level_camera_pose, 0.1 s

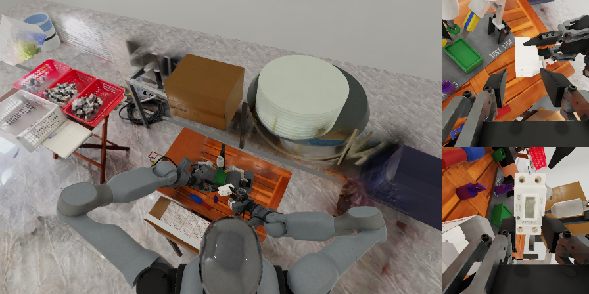R 19 1201 574, -64 29 71, 4 -91 41, 31. L -53 1151 569, 69 71 13, 47 -31 -82, 47. Camera 1338, -2 82 57, 100 2 0
R505800394436529571504409541031 L487788392569571513547469418047

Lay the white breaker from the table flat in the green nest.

R505800394436529571504409541000 L487789391569572513549468419048
